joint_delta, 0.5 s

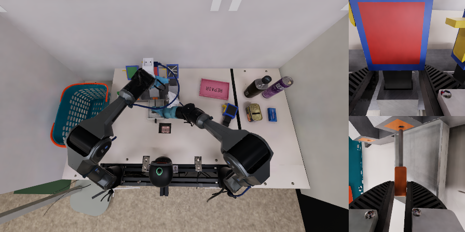R joints 35 111 -62 85 26 -33, 321 82 51, 23 72 -66, 3 -68 -73, 16. L joints -31 116 -98 20 52 -40, 478 94 104, 50 2 -86, 3 -100 -1, 54. Camera 111 -27 698, 28 1 -96, 1 -100 -1

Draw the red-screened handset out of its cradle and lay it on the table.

R498498500497500504484 L503504498496501502446
